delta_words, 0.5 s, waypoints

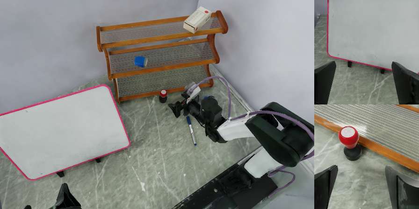R 91 702 349, -63 23 74, 76 1 65, 76. L -282 490 -37, -51 15 84, 85 -6 53, 88. Camera 767, 0 91 42, 100 0 0

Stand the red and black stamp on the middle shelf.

R left 12 up 13 near 11 tipaway 5 ccw 7 tipleft 3 open 1 L right 0
